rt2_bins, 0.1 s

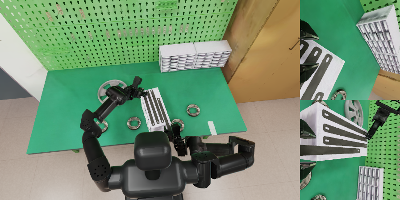R 338 -137 242, 85 18 -49, 21 -98 0, 47. L 646 16 244, 47 -61 -64, -74 -67 9, 46. Camera -119 5 1371, 52 -2 -85, -6 -100 -2

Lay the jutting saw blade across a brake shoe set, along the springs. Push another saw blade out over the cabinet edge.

0 127 128 125 128 128 128 146 128 128 126 128 128 128 147
